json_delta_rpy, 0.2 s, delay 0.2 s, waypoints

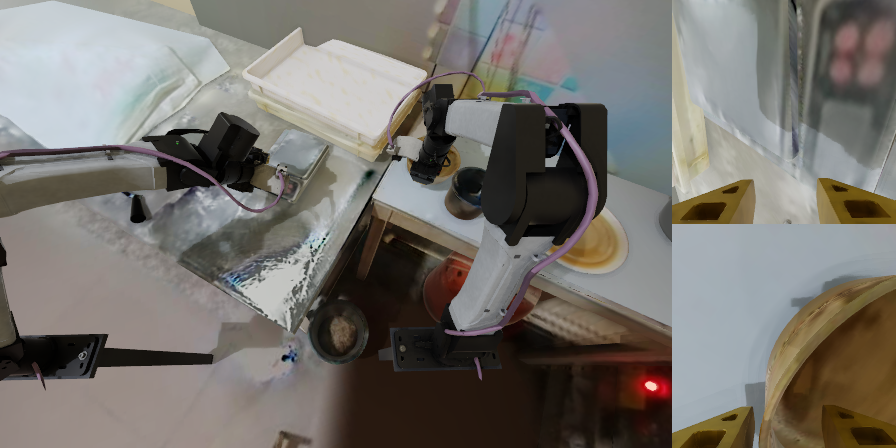R 427 -422 40, 24 -12 -96, 87 -42 27, 31. L 406 -9 86, 62 -25 -75, -69 28 -67, 28. Camera -21 -177 615, 46 -1 -89, -2 -100 0

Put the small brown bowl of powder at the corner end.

{"right": {"position": {"x": -6.1, "y": -3.9, "z": -8.0}, "rotation": {"roll": 0.2, "pitch": 0.6, "yaw": -0.3}, "grip": 0.32}, "left": {"position": {"x": 0.2, "y": 0.6, "z": -4.9}, "rotation": {"roll": 0.5, "pitch": 0.8, "yaw": -0.4}}}
